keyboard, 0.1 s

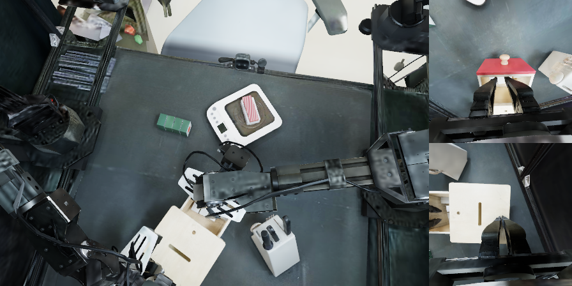R -116 624 -97, 42 87 -24, -51 0 -86, 0. L -7 663 58, 0 100 2, 85 1 -52, 15. Camera 745, 0 96 30, 100 0 0

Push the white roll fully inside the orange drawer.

L> d1 r1 w2 i1
